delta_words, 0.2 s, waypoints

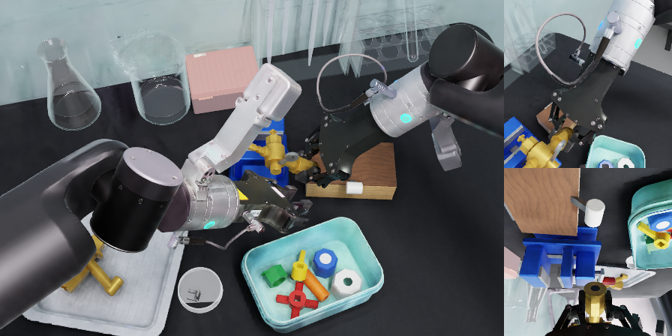R 72 722 455, -64 77 -2, 5 1 -100, 23. L 51 693 386, 63 68 39, 62 -13 -77, 20. Camera 852, 0 85 53, 100 0 0

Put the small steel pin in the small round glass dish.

R right 5 down 15 near 1 tipaway 2 ccw 2 tipright 1 close 13 L left 5 up 6 away 10 tipaway 1 cw 4 tipleft 1 close 1
